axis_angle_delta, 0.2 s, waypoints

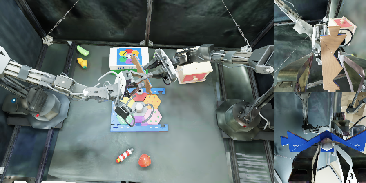R 101 0 259, -45 89 2, -89 -45 1, 21. L 52 6 277, 41 -87 -29, -13 26 -96, 47. Camera -271 19 890, 41 1 -91, 5 -100 1

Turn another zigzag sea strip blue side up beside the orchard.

right position: 0.0 0.0 0.0; gripper: 0.0
left position: -1.3 3.3 0.6; rotation: 0.96 -0.08 0.26 0.8; gripper: 4.8
